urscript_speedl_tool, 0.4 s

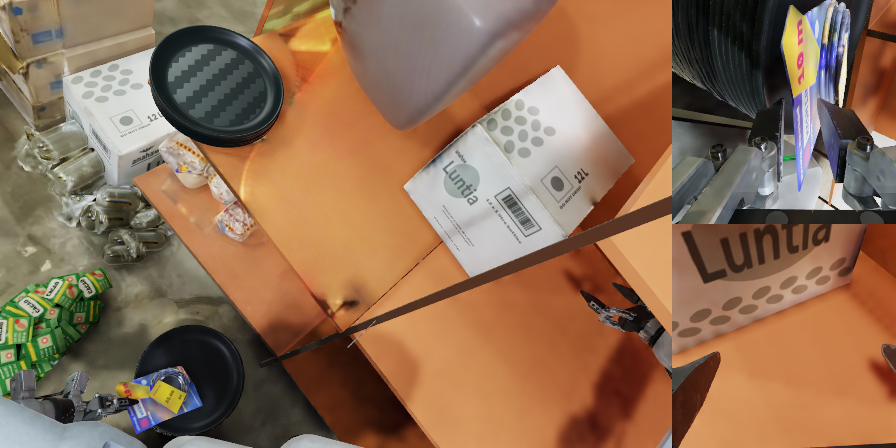R 914 703 285, -19 59 78, 96 -3 26, 101. L 49 1239 58, 81 57 16, 50 -80 34, 21. Camera 1525, 37 84 39, 92 -40 0

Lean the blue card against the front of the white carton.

speedl(in_tool([0.000, 0.000, 0.000, 0.00, 0.00, 0.00]), a=5) # right
rq_move(0) # right
speedl(in_tool([-0.007, 0.025, -0.009, 0.00, -0.01, -0.01]), a=5) # left
rq_move(255) # left
